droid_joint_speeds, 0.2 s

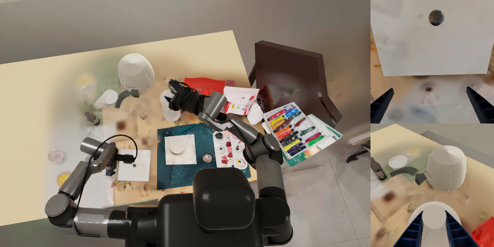R joints -69 -24 36 -86 132 -60 99, 543 126 273, 52 63 -57, 77 -64 0, 29. L joints -15 82 -26 -105 -103 -73 -19, 287 426 48, 0 0 -100, -100 7 0, 101. Camera 48 58 1303, 32 0 -95, -5 -100 -1

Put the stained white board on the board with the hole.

[0.08, 0.02, 0.05, 0.04, 0.05, 0.10, -0.02, 0.84, 0.00, 0.00, 0.00, 0.00, 0.00, 0.00, 0.00, 0.00]
